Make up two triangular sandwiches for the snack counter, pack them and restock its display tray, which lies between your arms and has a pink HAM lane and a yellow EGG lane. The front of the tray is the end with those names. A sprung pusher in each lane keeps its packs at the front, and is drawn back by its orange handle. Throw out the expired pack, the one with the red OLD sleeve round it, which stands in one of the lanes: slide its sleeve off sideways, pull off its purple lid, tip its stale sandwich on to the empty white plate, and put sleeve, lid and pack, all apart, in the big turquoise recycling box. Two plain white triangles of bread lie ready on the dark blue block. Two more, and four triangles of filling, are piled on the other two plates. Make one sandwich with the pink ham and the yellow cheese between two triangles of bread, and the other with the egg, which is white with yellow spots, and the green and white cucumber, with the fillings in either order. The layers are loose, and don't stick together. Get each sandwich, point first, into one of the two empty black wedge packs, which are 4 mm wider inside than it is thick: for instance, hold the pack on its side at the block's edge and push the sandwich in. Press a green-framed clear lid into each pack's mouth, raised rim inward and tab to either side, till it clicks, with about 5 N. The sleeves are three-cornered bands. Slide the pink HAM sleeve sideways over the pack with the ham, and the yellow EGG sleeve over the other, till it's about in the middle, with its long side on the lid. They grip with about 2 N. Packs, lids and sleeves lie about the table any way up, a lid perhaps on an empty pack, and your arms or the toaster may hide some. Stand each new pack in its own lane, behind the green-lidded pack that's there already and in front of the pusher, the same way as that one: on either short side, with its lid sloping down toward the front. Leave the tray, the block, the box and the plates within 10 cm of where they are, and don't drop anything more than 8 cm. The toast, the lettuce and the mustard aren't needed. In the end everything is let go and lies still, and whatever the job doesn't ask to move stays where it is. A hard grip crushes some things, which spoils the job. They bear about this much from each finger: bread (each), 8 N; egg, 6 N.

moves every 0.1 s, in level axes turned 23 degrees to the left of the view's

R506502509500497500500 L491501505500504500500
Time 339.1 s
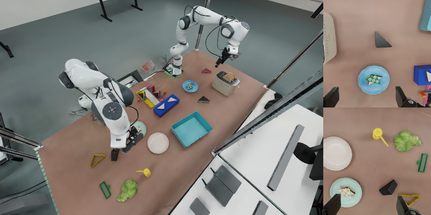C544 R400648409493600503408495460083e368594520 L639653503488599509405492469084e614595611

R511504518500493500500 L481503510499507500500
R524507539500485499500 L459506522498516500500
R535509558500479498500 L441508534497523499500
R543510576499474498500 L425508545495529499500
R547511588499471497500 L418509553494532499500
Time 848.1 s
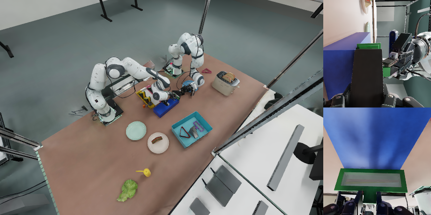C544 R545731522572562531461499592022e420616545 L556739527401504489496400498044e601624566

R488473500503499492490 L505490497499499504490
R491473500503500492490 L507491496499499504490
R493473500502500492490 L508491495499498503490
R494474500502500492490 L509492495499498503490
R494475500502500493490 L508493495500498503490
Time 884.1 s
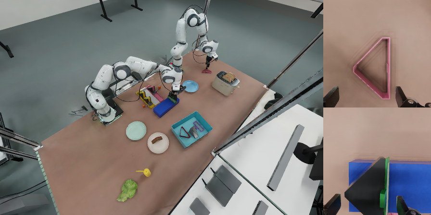C544 R540734519498600501406498466083e430630550 L703745596500600501450501413084e628595624

R506506499
R506505499
R506507499
R506510498
R505512498
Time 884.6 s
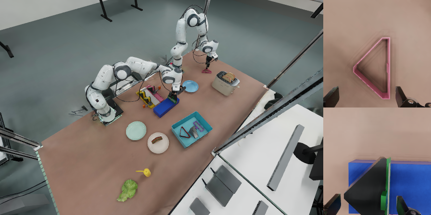C544 R540735519498600501406498466083e431631550 L703745596500600501450501413084e628595624

R505514498
R505514498
R505514498
R505514498
R505513498
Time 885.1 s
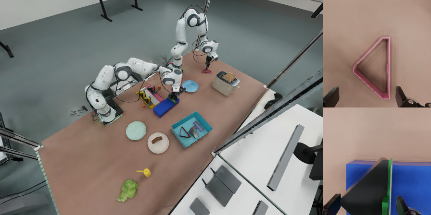C544 R540740519498600501406498466083e432633550 L703745596500600501450501413084e628595624

R504512498
R505510498
R505507498
R505504499
R506502499
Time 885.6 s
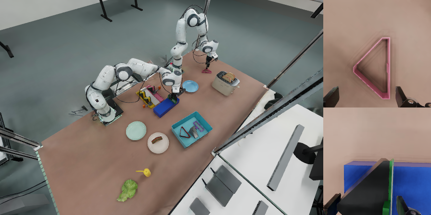C544 R540742519498600501406498466083e432634550 L703745596500600501450501413084e628595624

R508500499
R509499500
R510498500
R510499500
R509499500
R509500500
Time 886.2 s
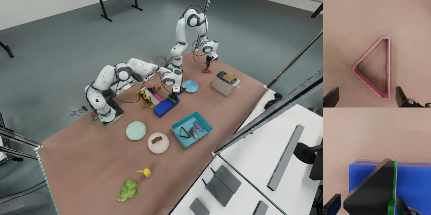C544 R542741520499600501406499466083e433634550 L703745596500600501450501413084e628595624

R508500500
R508499501
R507499501
R507499501
R507499501
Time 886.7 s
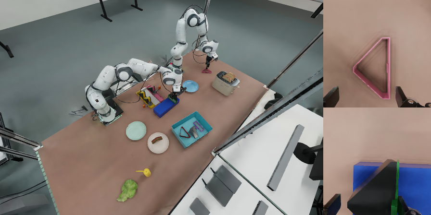C544 R543740520500600500406500465083e433635550 L703745596500600501450501413084e628595624

R506499501
R505500501
R504501501
R504501500
R503501500
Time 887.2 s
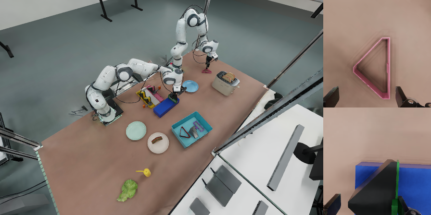C544 R544740520500600500406500465083e433635550 L703745596500600501450501413084e628595624

R503501500
R502501500
hold
hold
hold
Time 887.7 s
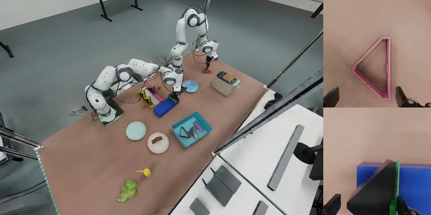C544 R545740520500600500406500466083e434636549 L703745596500600501450501413084e628595624

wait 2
R499498500500499501500
R499496499
R498491499
R498487497
R495484496
R493482495
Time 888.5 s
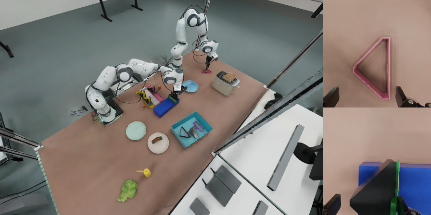C544 R546738520500600501406500465083e434636549 L703745596500600501450501413084e628595624

R487482494
R482482494
R477484494500498500460
R472487493500498501460
R471491494499497501460
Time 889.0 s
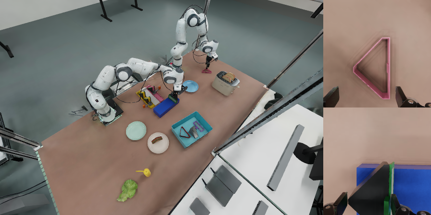C544 R544734518500600501406500466059e432633549 L703745596500600501450501413084e628595624

R473493495499497501460
R478495498498497500473
R483497499498497500481
R486497499498497499493
R487497499497497499500
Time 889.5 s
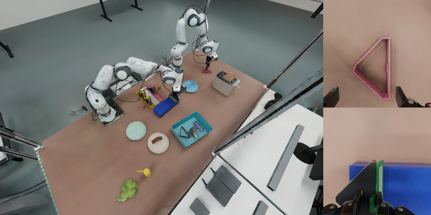C544 R541734517499600502406500467024e431630549 L703745596500600501450501413084e628595624

R488497498497497499491
R488496499498497499491
R486498499498498500491
R485501498
R484506496499500503500
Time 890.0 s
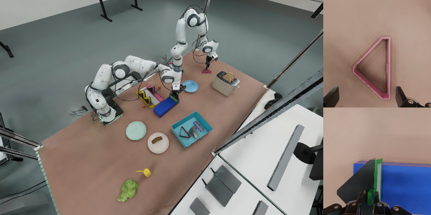C544 R540731518502600501407502464014e429627550 L703745596500600501450501413084e628595624

R487510494499500503500
R493510495
R498507496
R502503498
R504500500
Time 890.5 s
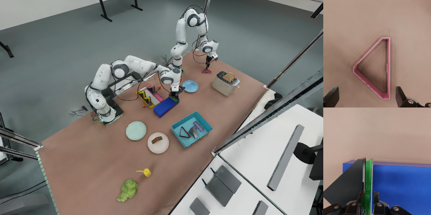C544 R537733517499600500407500464014e428626550 L703745596500600501450501413084e628595624

R505500500
R505500500
R505500500
R505500500
R504500500
R503501500
R502502499
R501503499
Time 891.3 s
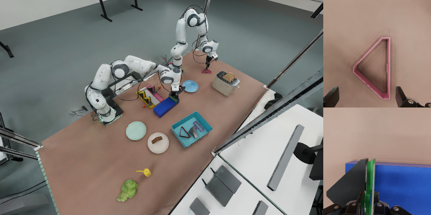C544 R538732517500600500407500464014e428627550 L703745596500600501450501413084e628595624

R501503499
R500502499
hold
hold
hold
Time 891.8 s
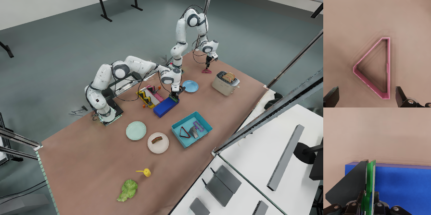C544 R538733517500600500407500464014e429627550 L703745596500600501450500413084e628595625

R499498501
R499499502
R498499502
R498499502
R499499502
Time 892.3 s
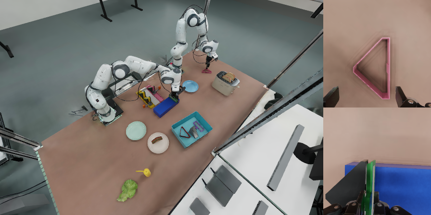C544 R538733517500600500407500464014e429627550 L703745596500600501450500413084e628595625

hold
hold
hold
hold
hold
hold
hold
hold
hold
R499500500500500500495
R499500500500500500495
R499500500500500500495
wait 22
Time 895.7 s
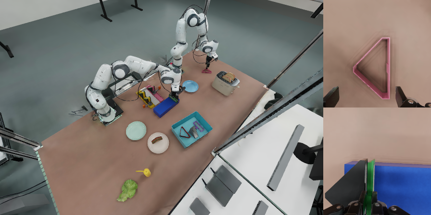C544 R537733517499600500407499464009e428627550 L703745596500600501450500413084e628595625

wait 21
R501500500500500500493
R500500500500500500493
R500500500500500500494
hold
hold
hold
hold
hold
hold
hold
hold
hold
hold
hold
R500500500501500499493
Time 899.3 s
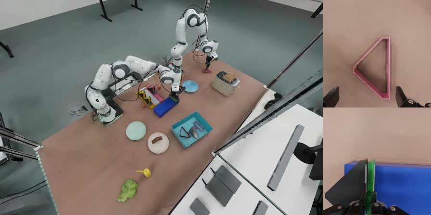C544 R538733517499600500407500464007e428627550 L703745596500600501450500413084e628595625

R499499500
R498499500502499497493
R496499501502498495493
R494498502503497493493
R492498503504496493493
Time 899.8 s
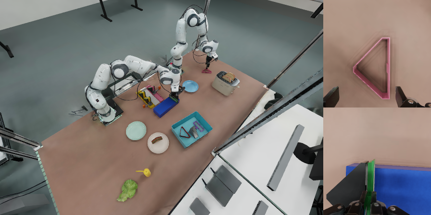C544 R538733516504600500407504463007e427625550 L703745596500600501450500413084e628595625

R490498504505496493493
R490498505506497493493
R493498506506497494493
R495497507506498494493
R499497507505499496493
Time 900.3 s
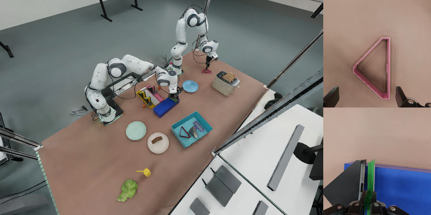C544 R535733515510599502409510460007e423620549 L703745596500600501450500413084e628595625

R502497507505499496493
R505497507504500497493
R507498507504500498493
R507498506504500498493
R508498506504500498493
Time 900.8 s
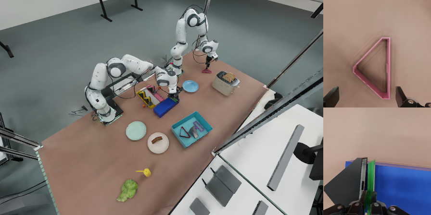C544 R535733517511599503409511459007e422619549 L703745596500600501450500413084e628595625

R509498504504500498493
R510498503504500498493
R511498502504500498493
R511498500504500498493
R512498499504500498493
R512498498503500498493
R513498498503500498493
R514498498503500498493
R514499499503500498493
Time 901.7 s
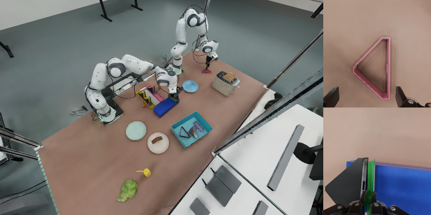C544 R535732516512599503409512460007e422619549 L703745596500600501450500413084e628595625

R514499499503501498493
R513500499503501499493
R513501499503501499493
R513501499503501499493
R512501499503501499493
R511502499503501499493
